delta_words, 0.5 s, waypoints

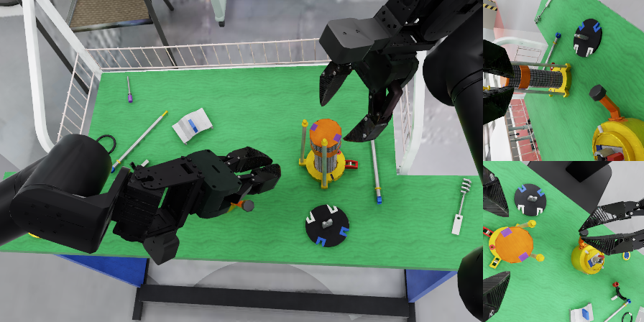R 38 691 357, -48 86 -20, -42 -2 91, 70. L -65 691 292, 58 67 46, -65 5 76, 12. Camera 874, -15 91 39, 99 16 0

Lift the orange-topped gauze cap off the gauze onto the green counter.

R right 2 away 3 ccw 4 tipright 1 close 1 L right 18 down 1 away 6 cw 2 tipleft 3 open 1
